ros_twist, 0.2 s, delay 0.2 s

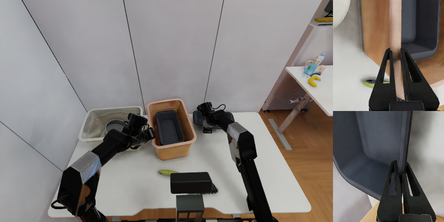R 514 -183 45, 49 -6 -87, -86 10 -50, 7. L 354 128 178, 54 -37 -75, 13 -85 51, 12. Camera -83 43 815, 69 1 -72, -2 -100 -3

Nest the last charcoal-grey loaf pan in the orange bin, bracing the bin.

right_twist: {linear: {x: -0.020, y: -0.042, z: 0.006}, angular: {x: -0.52, y: 0.00, z: 0.26}}
right_gripper: {position: 0.004}
left_twist: {linear: {x: 0.000, y: 0.000, z: 0.000}, angular: {x: 0.00, y: 0.00, z: 0.00}}
left_gripper: {position: 0.000}
